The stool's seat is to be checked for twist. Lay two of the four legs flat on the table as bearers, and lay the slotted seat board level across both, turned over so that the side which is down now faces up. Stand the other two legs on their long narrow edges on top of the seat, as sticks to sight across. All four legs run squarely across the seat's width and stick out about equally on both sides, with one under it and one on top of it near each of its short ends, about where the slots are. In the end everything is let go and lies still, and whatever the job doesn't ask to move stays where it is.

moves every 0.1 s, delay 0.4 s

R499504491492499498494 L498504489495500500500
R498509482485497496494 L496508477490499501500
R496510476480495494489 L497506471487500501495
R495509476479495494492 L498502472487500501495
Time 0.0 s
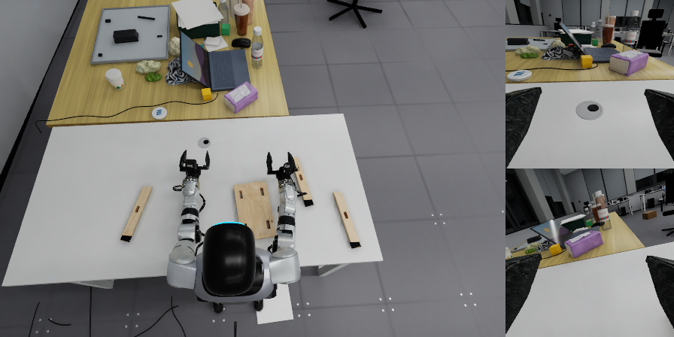C563 R531738392485490598594531517081e532739298 L446746396504498600600500496082e449733304

R494509475478495495488 L499503472486500500494
R495512474478495496492 L496507470485500501500
R497513473478495496488 L495508469485500501500
R498514473477496495492 L495510468485500501500
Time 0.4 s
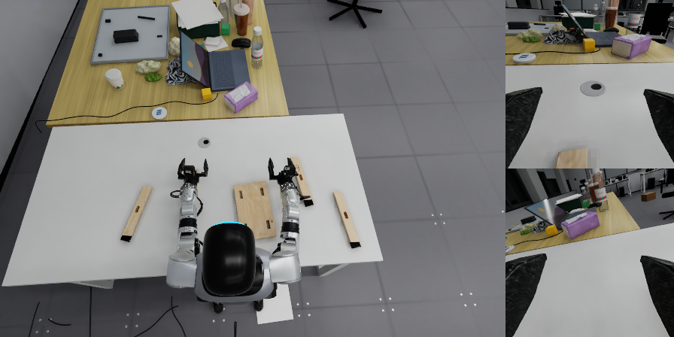C563 R531741385482510598595526515070e535740294 L444749387504511599600500496079e448738296

R499515472477496495489 L495511467485499501495
R499515472477496495492 L494512466485499501495
R499514472477496495488 L494512466485499501494
R499515472477496495492 L494513466484499501500
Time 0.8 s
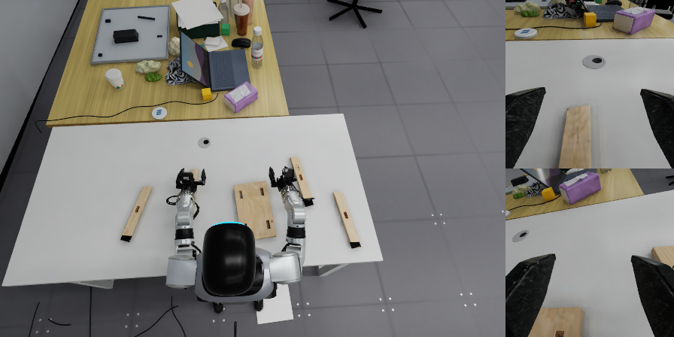C563 R529745375478539589596522514054e540739293 L443752375503531595600500497075e446741287

R498518471476496495488 L493513466484499501495
R497519472476496495492 L492514465484498501500
R486522479479495497490 L492514466485498500495
R480522487483495499493 L492512470487499500500
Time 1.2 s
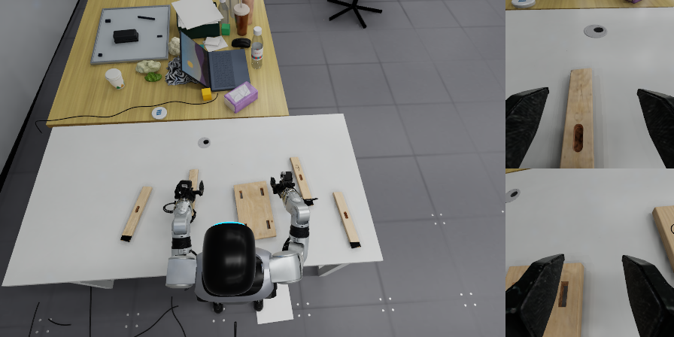C563 R529749368478559577597518514041e542737296 L443756365503545589600500497069e445742283

R480521494487496500500 L492510475489499501500
R487518499492498500500 L494509479490499501500
R491515501496499500500 L495509482492498500500
R495511504e511496497 L494508485493498500500
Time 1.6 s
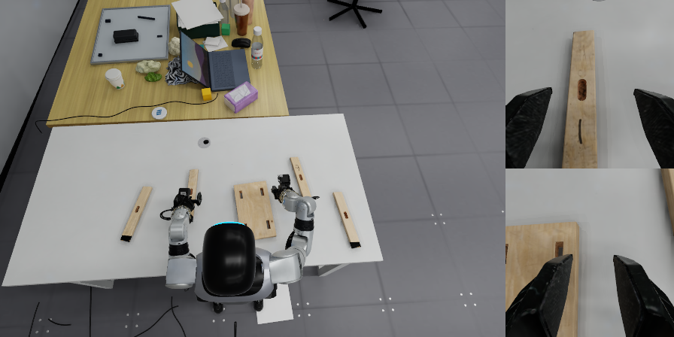C563 R526756361481579559598513514028e543734300 L441759354502560580600500497064e444742279

R498510503e513495497 L495507487494499500500
R495510502 L496507488494499500500
R492509502498500503500 L495506489495499500500
R498509502 L495506489495499500500
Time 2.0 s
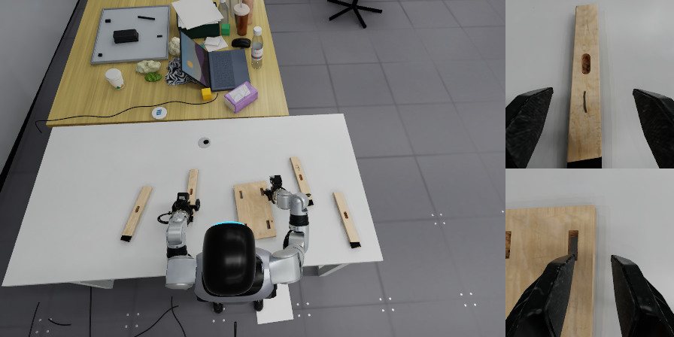C563 R523761361482581555598512516028e543734301 L440761349501566575600500498064e443742279

R500508503e505497499 L495506489495499500500
R500504503e506497499 L496506491496499500500
R502502502 L496505494
R499499501 L497504495
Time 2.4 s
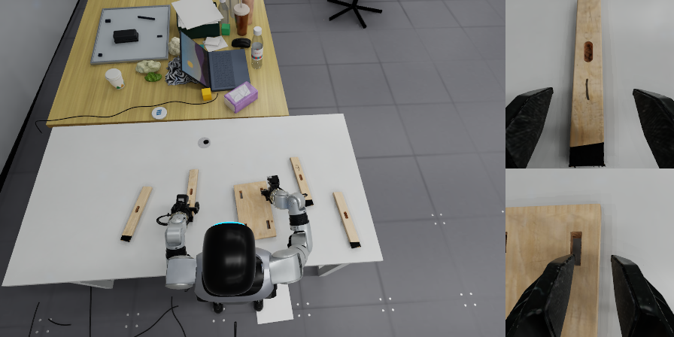C563 R520764362480582554598513516028e545733301 L440761347501568573600500498064e443742278

R501498501 L497504496
R502498501 L497504496
R502498501 L497503496
R502498501 L497503496
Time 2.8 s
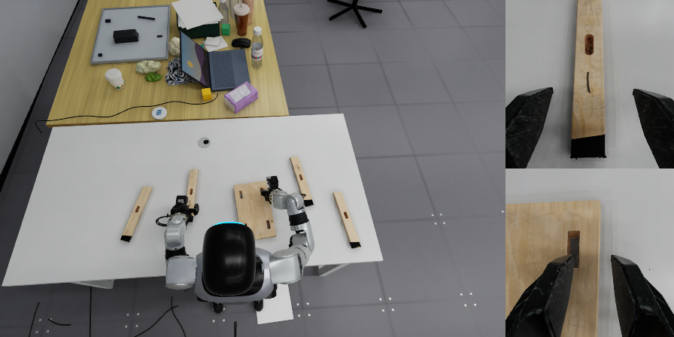C563 R520765362481582554598512516028e546732301 L440762345501570571600500498064e442742278

R502498501 L497503496
R502498501 L497504496
R502498501 L497504496
R502498501 L497504496
R502498501 L497504496
R502498501 L497504497
R502498501 L497502498
R502498501 L498502498
R502499501 L498502498
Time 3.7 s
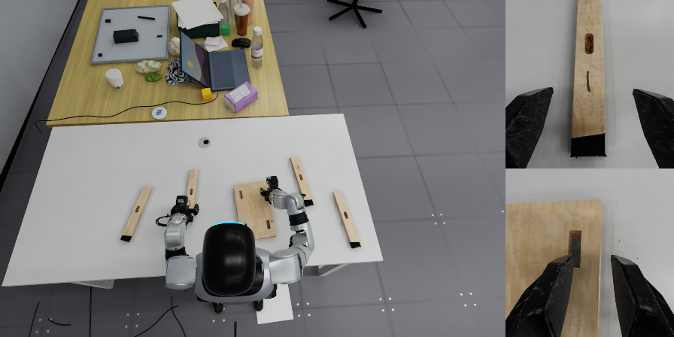C563 R520765362480582554598513516028e546732301 L440762345501570571600500498064e442742278

R502499501 L499502498
R502499501 L499501499
R503499501 L499501499
R503499501 L499502499
R503499501 L499501499
R503499501
R503499501
R502499501
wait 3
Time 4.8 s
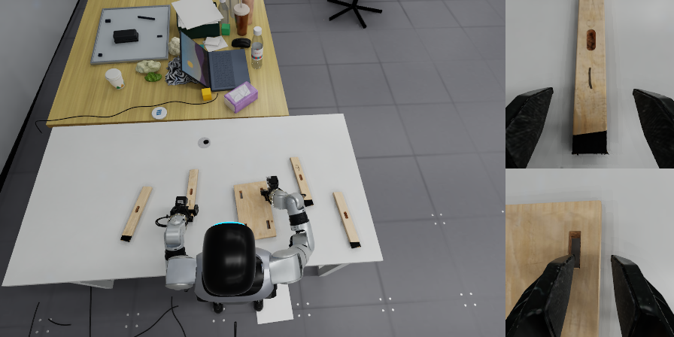C563 R520765362481582554598513515028e546732301 L439762345501571571600500498064e442742278

hold
R497502504
R495505508500501500500
R495508508
R496510505
R498510503 L499510507
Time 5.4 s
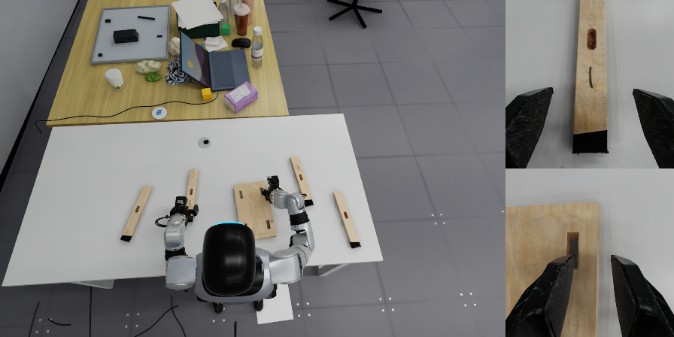C563 R520765363480582554598514515028e546732302 L439763344501571571600500499064e442742278

R498509503 L499517513500499501500
R498507502 L499516513
R498507502 L500513513501500501495
R498507502 L500510513501500501495
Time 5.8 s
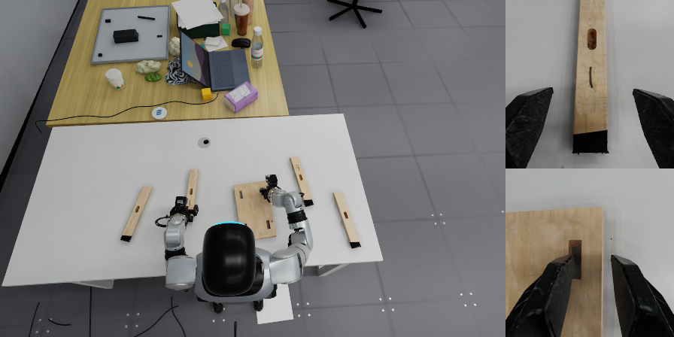C563 R519767365481582554598514514028e545732303 L439763345501571570600500499064e442742278

R498507501 L500510513
R498505501 L500506509
R498504501 L500505508
R499505500 L501504508
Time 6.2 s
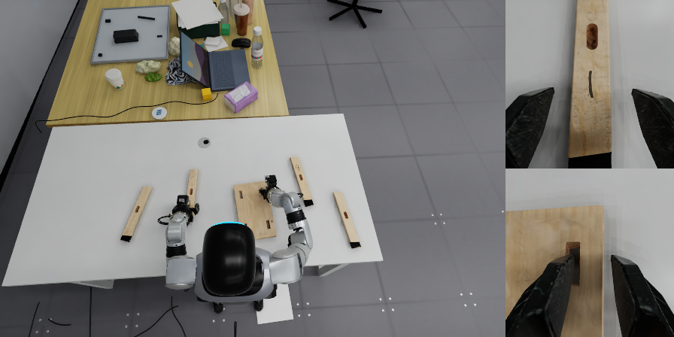C563 R518770365481582554598514514028e545732303 L439769349501571570600499499060e442742278

R499505501 L501504508
R499505501 L501504508
R499506500 L502504508
R498504501 L502503507
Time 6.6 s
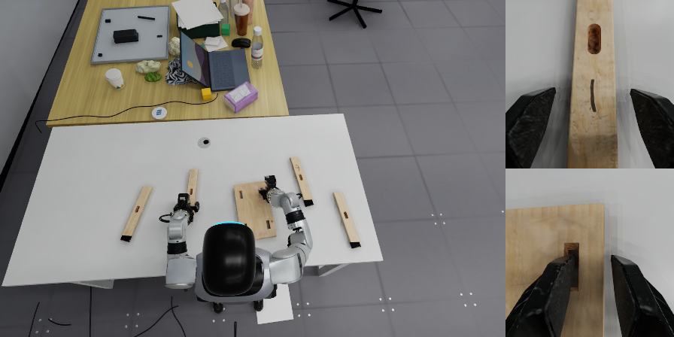C563 R518771366481582554598514514028e544732303 L439772352501572570600499499059e443741280

R499503500 L502501505
R499502499 L501499504
R498501500501500500473 L501498503502500500460
R498501500501500500473 L501498503502500500460
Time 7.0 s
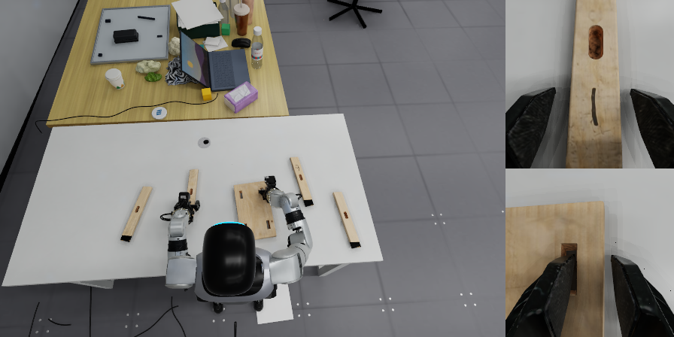C563 R518772366481582554598514514028e544732303 L439774353501572570600499499059e443741281

R499501500500500500480 L501498503501500500460
R499501500500500500480 L500499502501500501467
R499502499500500500480 L500499501501500501466
L500498502501500501466
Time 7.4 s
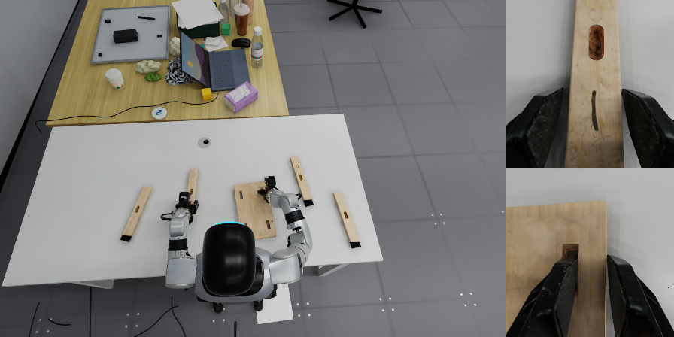C563 R518772366480582554598514514021e544732303 L439774354501571570600499499035e443741281

L501499501
hold
L501499501
L501499501
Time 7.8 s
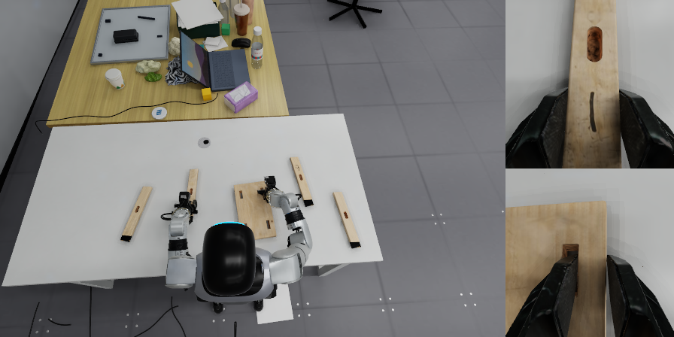C563 R518772366480582554598514514021e544732303 L439774354501571570600499499035e443741281

L501499501
hold
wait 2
R496487502503498503490 L502483501
R493474504507497505490 L502467501
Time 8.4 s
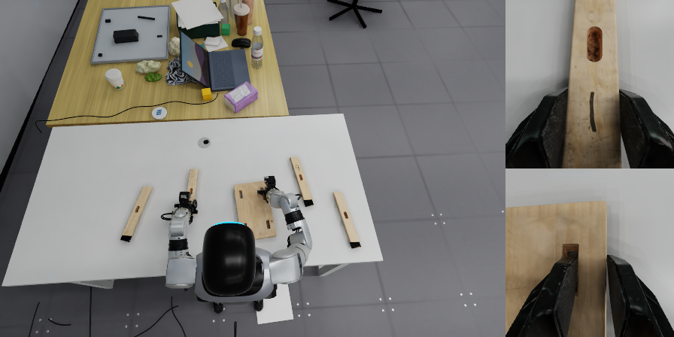C563 R518772366481582554598514514021e544732302 L439774354501571571600500499035e443741281

R491465506510496508490 L516466502
R491459511512496510490 L528477501500498499490
R492466509510496509490 L530488501
R492468509510495510490 L531494502
